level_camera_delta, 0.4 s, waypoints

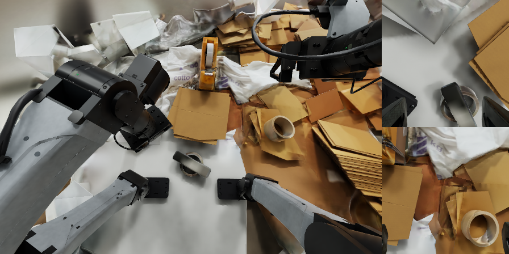R 238 249 218, -1 89 46, 100 0 1, 98. L -113 384 110, -1 100 8, 78 -4 62, 64. Camera 561, -1 95 32, 100 1 0

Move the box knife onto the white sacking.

L554594455481454485499
